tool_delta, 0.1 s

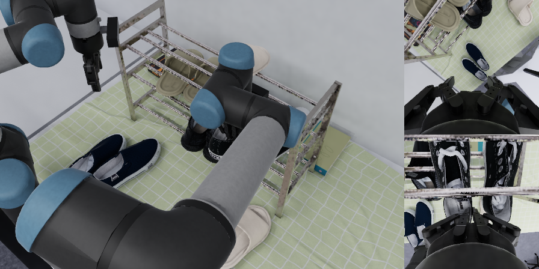R 87 802 626, 4 100 -3, 76 -5 -65, 6. L -284 700 768, -1 100 -1, 13 -1 -99, 85. Camera 1065, 0 78 63, 100 0 0

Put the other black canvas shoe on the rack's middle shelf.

R506501503500499500494 L500500500
